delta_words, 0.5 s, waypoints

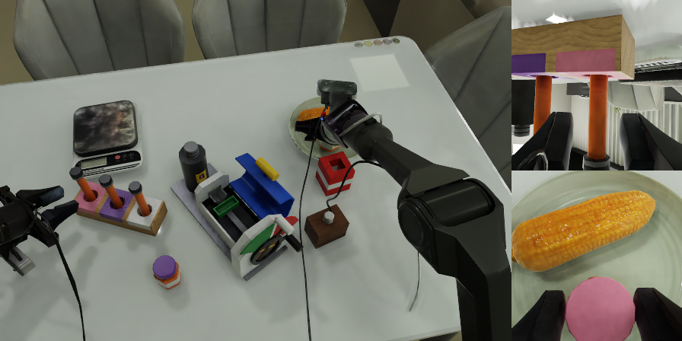R 163 691 592, 7 81 59, 99 0 -12, 44. L -354 661 401, 57 42 71, -78 1 62, 29. Camera 743, 0 82 58, 100 0 0

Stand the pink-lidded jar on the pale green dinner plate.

R down 2 near 1 tipaway 0 open 17 L right 0 open 1
